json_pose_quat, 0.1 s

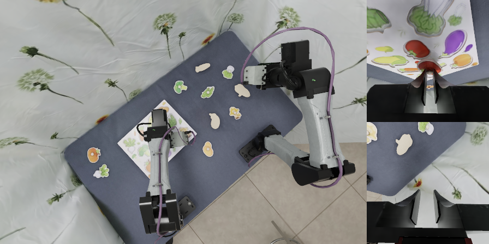R 211 -389 235, 40 -13 -91, 74 -54 40, 30. L 298 118 49, -2 12 -99, -86 50 8, 13. Camera 211 25 964, 9 -7 -99, -63 -78 0
{"right": {"position": [0.211, -0.389, 0.235], "rotation": [0.155, 0.865, 0.453, 0.150], "gripper": 0.030}, "left": {"position": [0.298, 0.118, 0.049], "rotation": [0.019, -0.497, 0.866, 0.057], "gripper": 0.013}}

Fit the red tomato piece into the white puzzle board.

{"left": {"position": [0.300, 0.106, 0.056], "rotation": [0.029, -0.485, 0.871, 0.080], "gripper": 0.000}}
